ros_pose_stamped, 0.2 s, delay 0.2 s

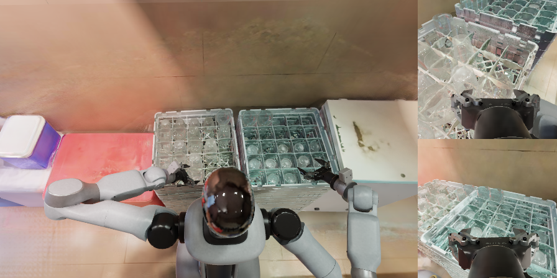R 299 -430 885, 74 34 -58, 42 -91 -1, 101. L 318 116 735, 32 -56 -77, -85 -52 3, 100. Camera -115 50 1942, 47 -1 -88, -4 -100 -1
right_pose: {position: {x: 0.2985, y: -0.4304, z: 0.8850}, orientation: {x: -0.870, y: -0.187, z: -0.445, w: 0.101}}
right_gripper: {position: 0.1010}
left_pose: {position: {x: 0.3179, y: 0.1161, z: 0.7348}, orientation: {x: 0.822, y: -0.455, z: 0.291, w: 0.180}}
left_gripper: {position: 0.1001}

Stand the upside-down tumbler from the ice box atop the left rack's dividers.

left_pose: {position: {x: 0.3105, y: 0.1279, z: 0.7694}, orientation: {x: 0.804, y: -0.493, z: 0.282, w: 0.177}}
left_gripper: {position: 0.1010}
